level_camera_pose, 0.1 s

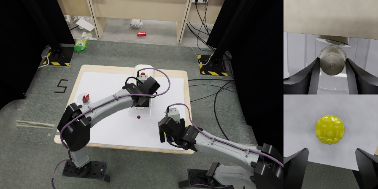R 155 809 270, -6 82 57, 99 -3 15, 78. L -6 741 422, -1 81 58, 100 4 -3, 41. Camera 880, 1 84 54, 100 -1 0
R539702318494582557599497515078 L499685355499581558600504497041

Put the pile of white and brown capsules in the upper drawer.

R536709323491582557599499517078 L501686362503580560600501495030
